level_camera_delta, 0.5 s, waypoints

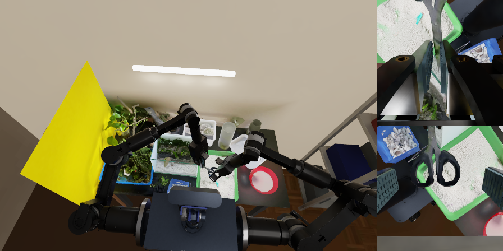R 156 980 394, -23 95 21, 66 -1 75, 84. L 87 1011 442, 17 97 -16, -67 0 -74, 8. Camera 1315, 1 82 57, 100 -1 0

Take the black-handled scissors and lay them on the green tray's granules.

R494524500500499499496 L500500500500500500493
